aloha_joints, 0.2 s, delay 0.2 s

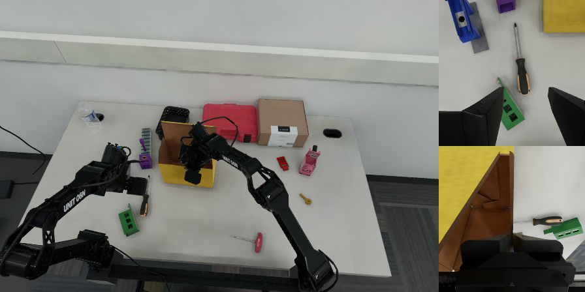R joints 44 148 119 -36 -24 -40, 373 119 178, 0 56 -83, -100 2 1, 2. L joints -7 70 35 -36 -3 -4, 239 315 239, 33 0 -94, -2 -100 -1, 40. Camera -138 -41 1136, 55 3 -84, 9 -100 2
[-0.116, 1.221, 0.605, -0.632, -0.048, -0.077, 0.50, 0.767, 2.582, 2.080, -0.626, -0.421, -0.692, 0.03]

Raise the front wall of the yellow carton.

[-0.116, 1.221, 0.605, -0.632, -0.048, -0.077, 0.51, 0.765, 2.590, 2.075, -0.611, -0.425, -0.698, 0.00]
